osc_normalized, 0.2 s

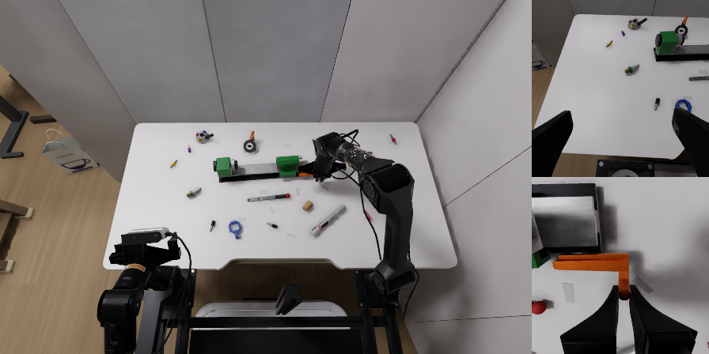R 366 -162 47, -2 -2 -100, 7 -100 2, 10. L 89 320 245, 77 4 -64, 7 -100 2, 100. Camera -126 32 1012, 46 0 -89, 0 -100 0

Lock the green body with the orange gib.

[-0.001, -0.002, -0.025, 0.000, 0.000, 0.000, 1.00, 0.000, 0.000, 0.000, 0.000, 0.000, 0.000, -1.00]
